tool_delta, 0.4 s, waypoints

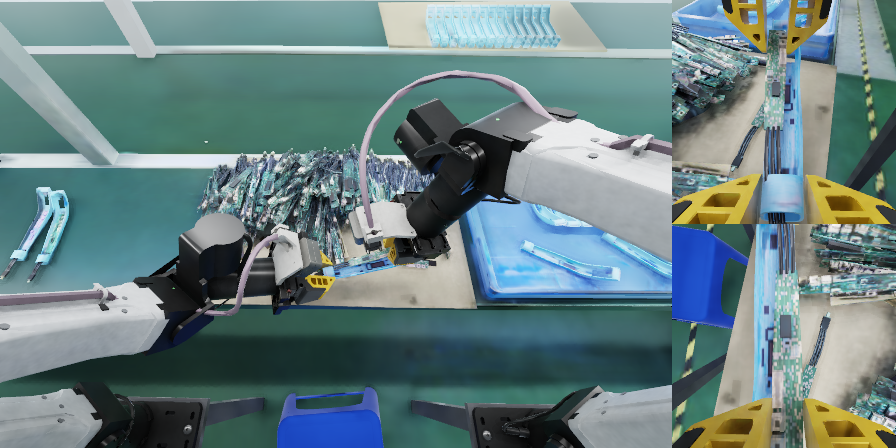R 89 436 197, -34 94 -7, -23 -1 97, 14. L -18 462 166, 91 37 19, 22 -3 -98, 20. Camera 559, 0 87 49, 100 1 0

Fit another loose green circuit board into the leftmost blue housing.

R505498508502502503486 L500500500500500500488
